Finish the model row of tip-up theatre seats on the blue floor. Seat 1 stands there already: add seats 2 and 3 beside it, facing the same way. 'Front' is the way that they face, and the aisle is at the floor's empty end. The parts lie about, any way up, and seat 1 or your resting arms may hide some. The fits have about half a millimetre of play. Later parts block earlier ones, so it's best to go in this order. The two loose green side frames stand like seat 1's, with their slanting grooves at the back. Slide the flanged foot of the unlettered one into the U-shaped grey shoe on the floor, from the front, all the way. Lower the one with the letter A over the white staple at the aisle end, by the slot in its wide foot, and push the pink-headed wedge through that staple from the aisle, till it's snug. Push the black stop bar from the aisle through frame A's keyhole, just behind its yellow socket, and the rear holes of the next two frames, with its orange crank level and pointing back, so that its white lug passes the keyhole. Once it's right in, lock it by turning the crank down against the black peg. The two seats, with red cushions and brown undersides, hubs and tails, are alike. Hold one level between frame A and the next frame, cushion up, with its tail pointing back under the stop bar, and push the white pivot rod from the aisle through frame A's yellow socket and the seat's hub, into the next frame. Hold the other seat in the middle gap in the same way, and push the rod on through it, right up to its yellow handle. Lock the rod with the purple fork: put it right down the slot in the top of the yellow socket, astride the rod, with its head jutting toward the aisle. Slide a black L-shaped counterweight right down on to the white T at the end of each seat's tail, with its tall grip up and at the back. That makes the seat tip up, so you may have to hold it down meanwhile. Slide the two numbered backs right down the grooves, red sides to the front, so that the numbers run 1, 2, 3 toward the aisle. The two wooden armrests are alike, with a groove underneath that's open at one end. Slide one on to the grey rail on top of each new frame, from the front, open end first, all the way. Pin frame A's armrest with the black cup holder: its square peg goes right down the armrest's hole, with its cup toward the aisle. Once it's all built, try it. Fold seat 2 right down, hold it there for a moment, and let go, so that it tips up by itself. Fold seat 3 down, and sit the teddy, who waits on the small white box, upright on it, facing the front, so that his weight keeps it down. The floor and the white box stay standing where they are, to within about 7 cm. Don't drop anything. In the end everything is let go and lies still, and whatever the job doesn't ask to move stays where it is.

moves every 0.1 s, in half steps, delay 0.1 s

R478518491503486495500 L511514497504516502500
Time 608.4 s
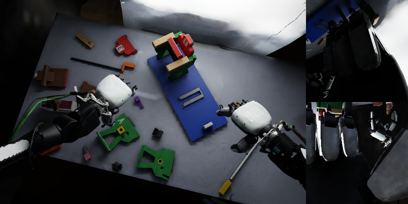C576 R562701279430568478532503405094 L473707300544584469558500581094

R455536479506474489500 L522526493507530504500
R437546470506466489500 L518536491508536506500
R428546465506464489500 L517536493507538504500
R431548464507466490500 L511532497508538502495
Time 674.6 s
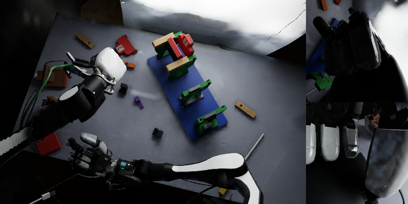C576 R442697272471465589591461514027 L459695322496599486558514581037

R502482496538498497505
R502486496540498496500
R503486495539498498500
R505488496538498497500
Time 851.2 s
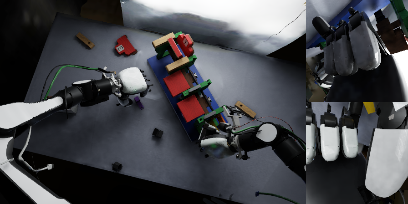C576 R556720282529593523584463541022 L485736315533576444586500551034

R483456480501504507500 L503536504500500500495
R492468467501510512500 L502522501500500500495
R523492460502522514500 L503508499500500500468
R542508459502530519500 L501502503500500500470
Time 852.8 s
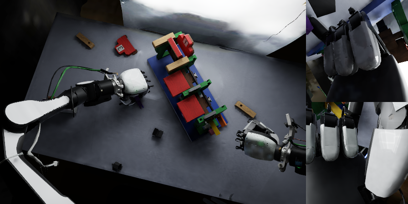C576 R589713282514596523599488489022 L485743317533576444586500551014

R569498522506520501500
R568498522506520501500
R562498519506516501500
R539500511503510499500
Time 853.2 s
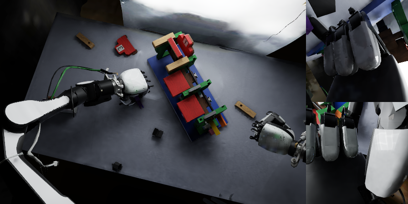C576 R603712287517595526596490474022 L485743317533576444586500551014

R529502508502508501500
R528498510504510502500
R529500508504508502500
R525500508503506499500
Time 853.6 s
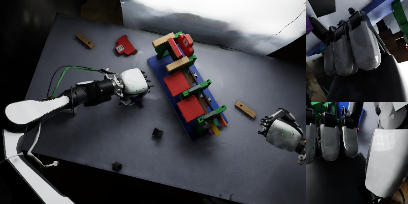C576 R610711289518595527594492467022 L485743317533576444586500551014

R518502505502506501500
R513502505
R512504504500504500500
R512502506
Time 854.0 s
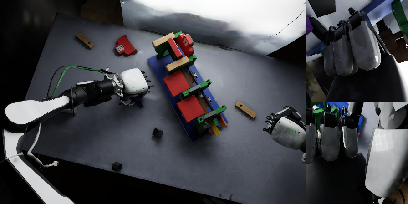C576 R614710290519594528592492463022 L485743317533576444586500551014

R513502505502504501500
R513502505
R504504500
R500504500
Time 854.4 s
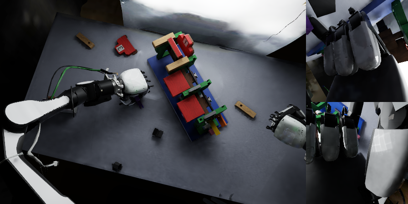C576 R616710291520594529591493460022 L485743317533576444586500551014

R497504501
R497504501
R497504501
R497504501
hold
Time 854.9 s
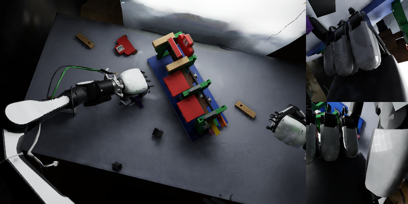C576 R616710291520594529592493461022 L485743317533576444586500551014

hold
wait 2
L502474501
L502446501502500501490
L508442497513508509490
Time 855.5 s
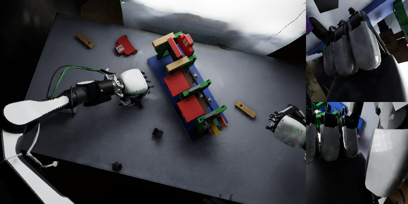C576 R616710291519594529592493461022 L485741316532576443586501550014

L510456489521514520490
L517476475521518524490
L526488468521520524490
L526492471522518523490
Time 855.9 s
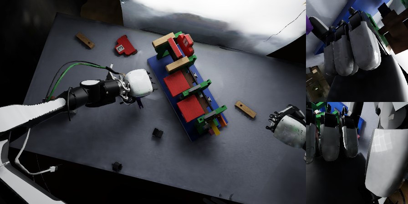C576 R616710291519594529592493461022 L487733314516586452590507542014

L526492468522518523490
L524490467522520523490
L526490466522522523490
L526490468525522522490
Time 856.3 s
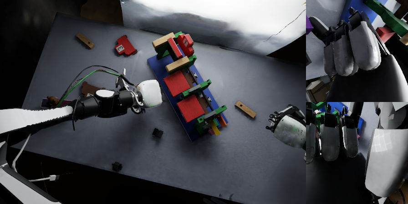C576 R616710291519594529592493461022 L491732310494594467593517532014

L527490465524522519490
L527488465522524518490
L526486466525524517490
L527486465523524516490
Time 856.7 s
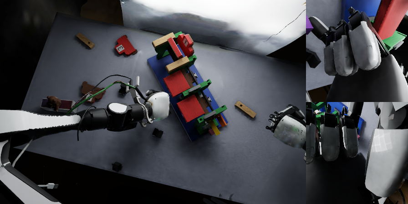C576 R616710291519594529592493461022 L494730305477596487594526521014

L529486466523526516490
L532484465522526514490
L534480466522528514490
L540478462522528514490
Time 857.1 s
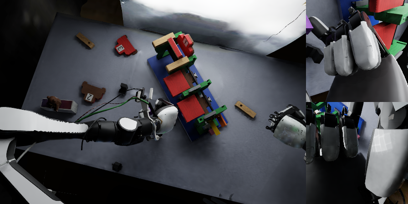C576 R616710291519594529592493461022 L499727300465593510594534509014

L544478458523526512490
L556482452524526510490
L565484448523524507490
L553490455515518506490
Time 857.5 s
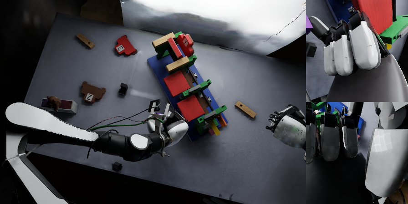C576 R616710291519594529592493461022 L507723294461586532591541500014

L555492454514512503490
L559494456518506500490
L568494452518506500490
L546500463509504500490
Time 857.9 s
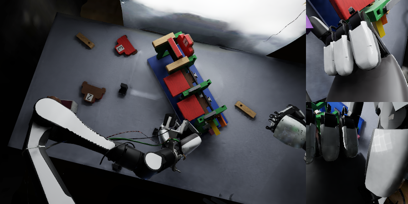C576 R616710291519594529592493461022 L518720286461580545590543500014

L549494471512500495490
L555488477518492491490
L567488467520492492490
L575482469521492486490
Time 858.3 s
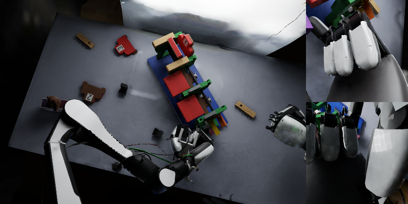C576 R616710291519594529592493461022 L528718281463577553592539507014

L574476480522486480490
L549482492514488487490
L543480500514486487490
L547470509521480482490
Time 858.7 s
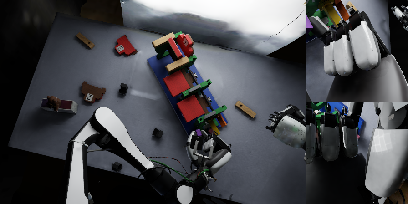C576 R616710291519594529592493461022 L539714278467574559594528518014

L554460517525478477490
L555462520524478476490
L550464526524476476490
L546464528524476476490
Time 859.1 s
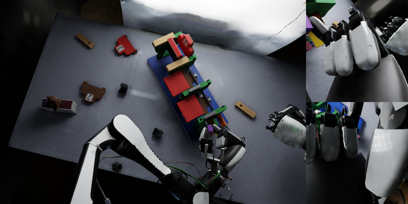C576 R616710291519594529592493461022 L549707282469569565593509535014

L527480525515484488490
L509496518506492497490
L496502516
L493504517
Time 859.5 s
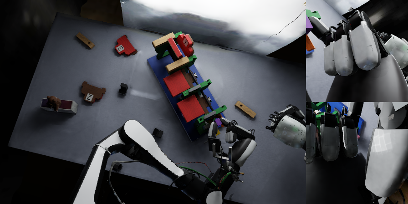C576 R616710291519594529592493461022 L553704285469566568590497543014

L493504517503498499490
L496504516
L497504510
L497502505
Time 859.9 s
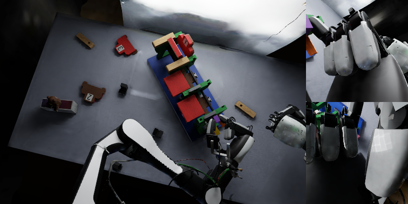C576 R616710291519594529592493461022 L552704288469566569590497544014

hold
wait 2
L501506503503500499490
L501512503
L499518502503498499490
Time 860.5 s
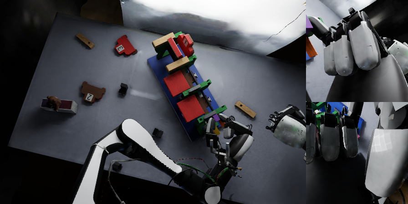C576 R616710291519594529592493461022 L552705289469565569590495544014

L499518502
L499512502
L499510502
L500512500
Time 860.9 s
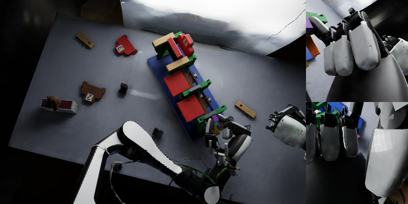C576 R616710291519594529592493461022 L552708289469565570589495544014

L498512499
L497508501
hold
hold
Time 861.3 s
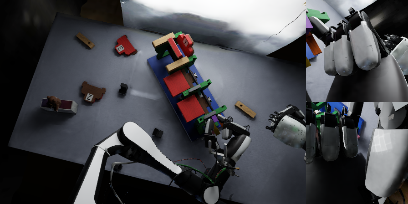C576 R616710291519594529592493461022 L552709289469565570589495544014

hold
L500506500
L500512500
L499512502
L500516500
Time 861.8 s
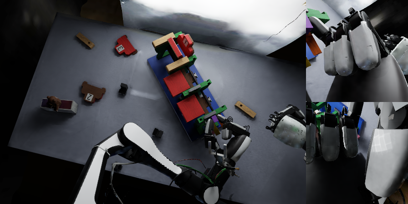C576 R616710291519594529592493461022 L552710289469564570589494545014

L500518500
L502520501
L502518501
L502506501
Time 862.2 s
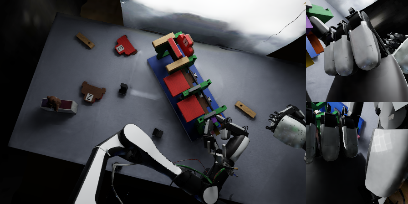C576 R616710291519594529592493461022 L552712289469564570589494545014

hold
hold
L500502500500500500518
L500502500500500500518
L500502500500500500512
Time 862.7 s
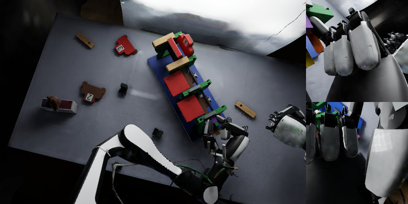C576 R616710291519594529592493461022 L552713289469564570589494545016

L500500500500500500508
L500500500500500500506
L500500500500500500506
L500500500500500500505
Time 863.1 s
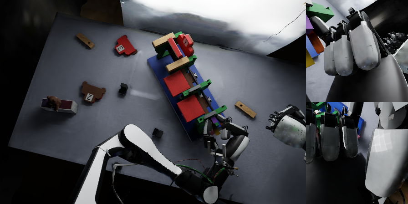C576 R616710291519594529592493461022 L552713289469564570589494545022

L500500500500500500505
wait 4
L502494496
L505488491
L507470483
L513450475
L517438498496508495500
L518436523492516494500
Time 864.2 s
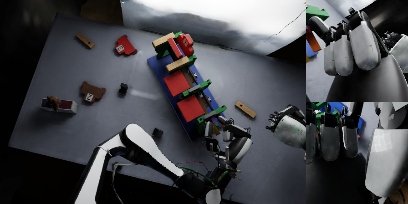C576 R616710291519594529592493461022 L553708286469565569589496544022

L489452553491524495500
L461470566488528498500
L458488550489520499500
L447496533490516502505
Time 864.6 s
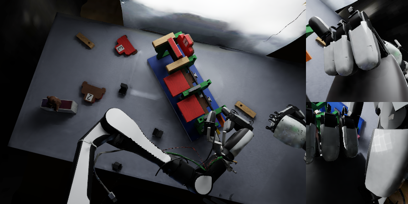C576 R616710291519594529592493461022 L552700295482571568595496530022

L439504518487522504505
L435506516487522504505
L422506516483516507500
L418504510479518510500
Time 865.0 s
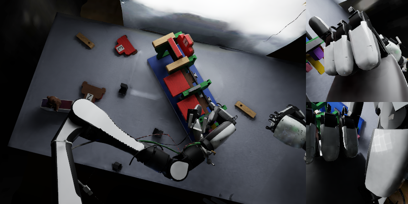C576 R616710291519594529592493461022 L542701298489577563599500517023

L433500504483516507500
L434502502481514506500
L431508498474516507500
L430514495467518508500
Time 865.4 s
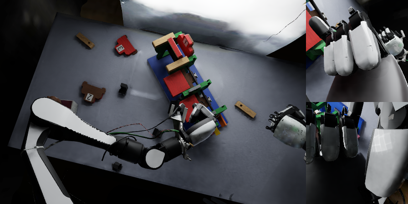C576 R616710291519594529592493461022 L529704298492585552600507505023

L435514500468516506500
L444520503469514504500
L450526506469514504500
L455530508468514506500
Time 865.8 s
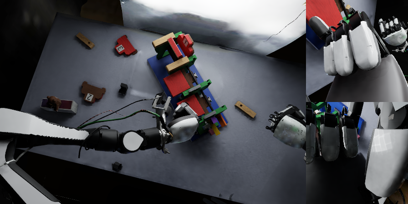C576 R616710291519594529592493461022 L518709296493595530599510491023

L460532513469514507500
L463534515468514506500
L468534515469516504500
L469534511467514503500
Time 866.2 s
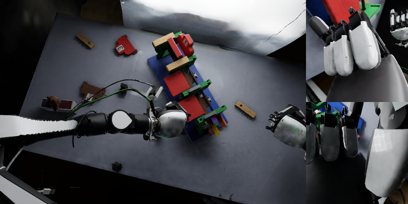C576 R616710291519594529592493461022 L511716296492599508597510478023

L469534511466514505500
L472534510469514504500
L478528509474514502500
L481524506478510502500
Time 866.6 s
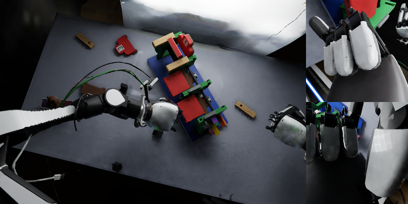C576 R616710291519594529592493461022 L506722297489598486594506466023

L487520504484508501500
L489516503487506500500
L490514502488506501500
L490512502488506501500
